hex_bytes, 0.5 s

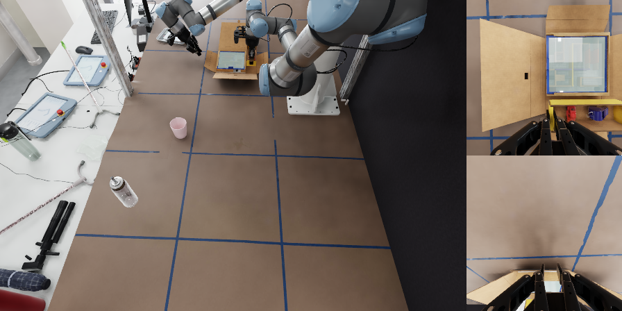R -211 965 1433, 57 82 -3, 6 0 100, 30. L 97 942 1307, 0 100 0, 6 0 100, 10. Camera 1020, 0 82 57, 100 1 0

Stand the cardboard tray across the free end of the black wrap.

800800800800800800A567FC8018BB800800800FF5
